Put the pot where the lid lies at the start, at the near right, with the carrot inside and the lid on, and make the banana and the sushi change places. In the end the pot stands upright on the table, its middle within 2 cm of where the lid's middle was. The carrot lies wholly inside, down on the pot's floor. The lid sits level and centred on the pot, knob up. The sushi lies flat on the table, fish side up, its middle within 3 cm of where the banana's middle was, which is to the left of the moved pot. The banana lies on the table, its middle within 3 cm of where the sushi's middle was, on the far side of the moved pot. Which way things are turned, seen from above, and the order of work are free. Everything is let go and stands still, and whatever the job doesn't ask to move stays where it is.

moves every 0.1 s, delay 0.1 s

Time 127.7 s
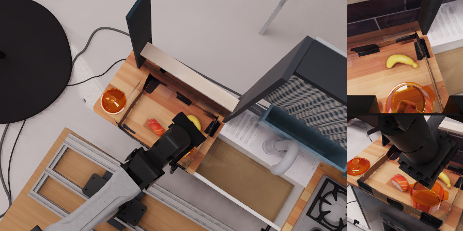C582 R504722262537583542568506427028

R505531500498500503500
R502532498497500504500
R500528498498500504500
R500520498499500503500
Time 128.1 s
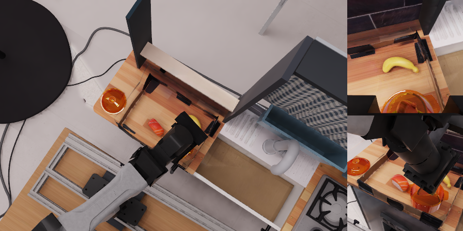C582 R506730263537583541568505427028

R499514498499501503500
R499509498499501503500
R499507499499501503500
R499506498499501503500
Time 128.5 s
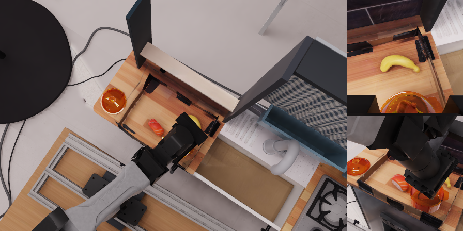C582 R506732263537583541568505427028

R499505498499501503500
R499505499
R499505499
R499503499
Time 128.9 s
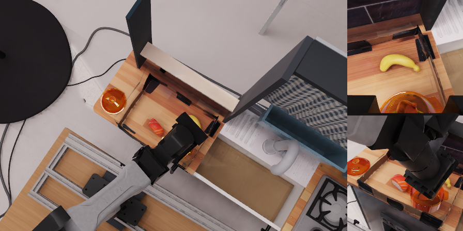C582 R506733263536584540568506427028

hold
hold
hold
hold
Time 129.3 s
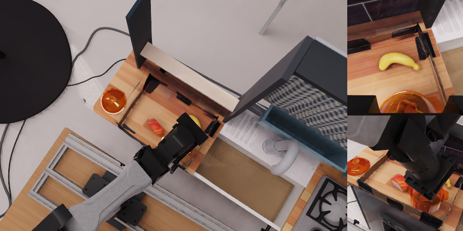C582 R505734263535585540568506427028

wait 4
R501499501500500500514
R501499501500500499514
R502499501500500499509
R502499501
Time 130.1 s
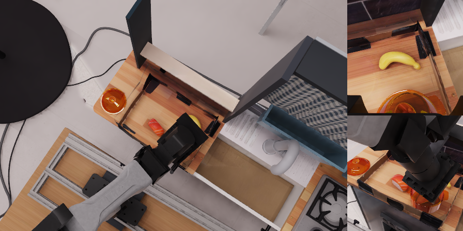C582 R505734262535585540568507427041

R502499501
R502499501
R502499501
R501499501
R501499501
R505481504503499497500
R510463508505499494500
R503441509506499494500
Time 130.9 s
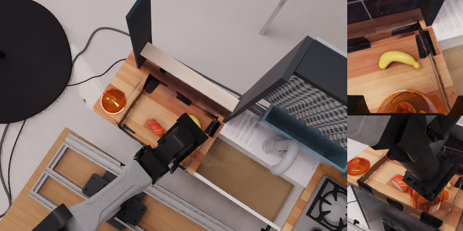C582 R505730262534585539568507427040

R496426510506500493500
R474429515503500497500
R457437521501500500500
R443460529499503504506
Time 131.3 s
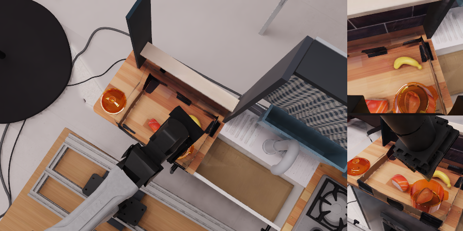C582 R496711266531586540571507430040

R438476534497506505506
R436490539497509505500
R437497542496511505500
R441497542498512505500
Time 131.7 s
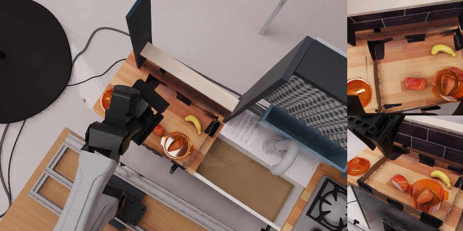C582 R472707278523591533574506433046

R445495542499512505500
R457496535501511504500
R467498528502509503500
R482513517500507501500
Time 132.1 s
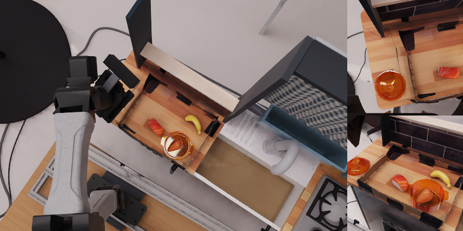C582 R455707290521593529570507429046

R492527512499505500500
R498531509499503500500
R500533501496501499500
R501524494495501499500
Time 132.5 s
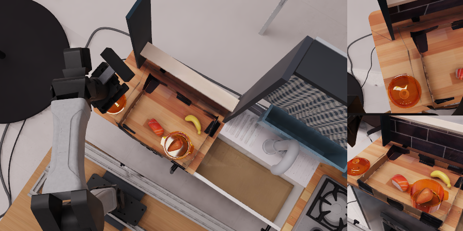C582 R453714296521593531567510426046

R501515493496500499500
R501508492497500499500
R501507493497500499500
R501507492497500499500
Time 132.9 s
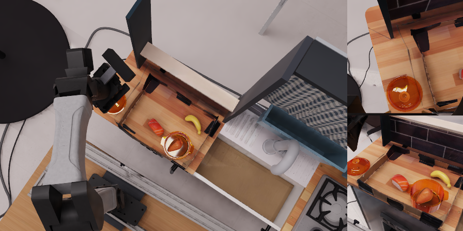C582 R453716296521593530567509426046

R501507493497500499500
R501506493
R501504496
R500502498
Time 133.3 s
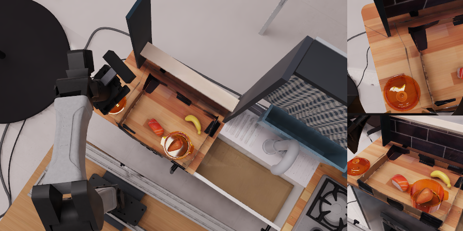C582 R453718295522594528567507426046

R500501499
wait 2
R498508504
R496515509
R496525510
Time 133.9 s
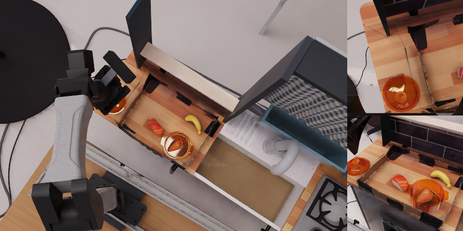C582 R453720296522594528567506426046

R497529507
R498527502
R499523500
R500515500
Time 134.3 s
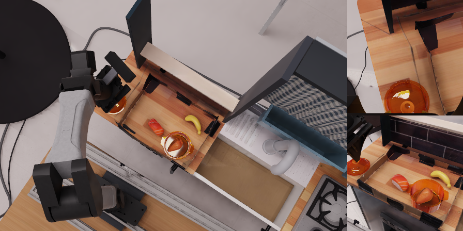C582 R452729297522594527567506426046

R500509500
R500504501
R500501502
R500501502
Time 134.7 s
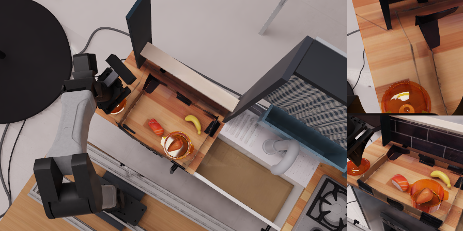C582 R452732297522594527567506426046

hold
hold
R500500501500500500464
R500500501500500500464
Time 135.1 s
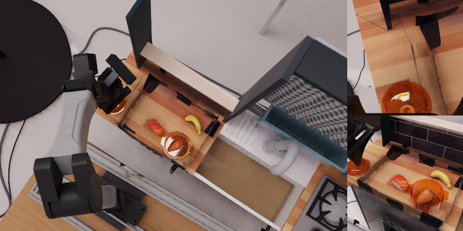C582 R452732297522594527567506426032

R500500501500500500478
R500500501500500500491
R500500501500500500491
R500500500500500500491
R499484507503500501490
R499469514506500501490
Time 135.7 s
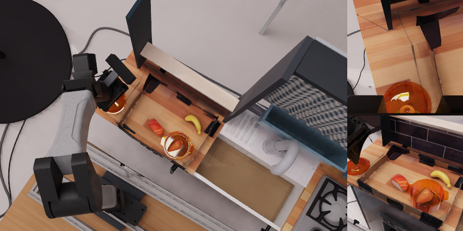C582 R452732297522594527567505426020

R500452513507500501490
R502437517510500501490
R513439502509500501490
R523448489507500501490
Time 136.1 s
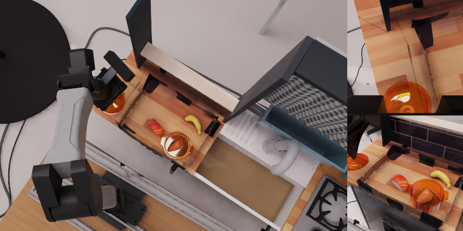C582 R452721296522594526567504426020

R540462472504500501490
R550472464504498501490
R555480453503496500490
R556484447501494500490
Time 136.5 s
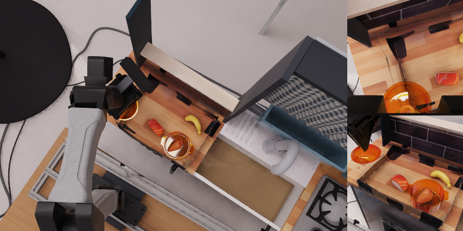C582 R469712285524593527562507422020

R555484447500492500490
R554484448500490500490
R547484455501489500490
R540484463502488499490
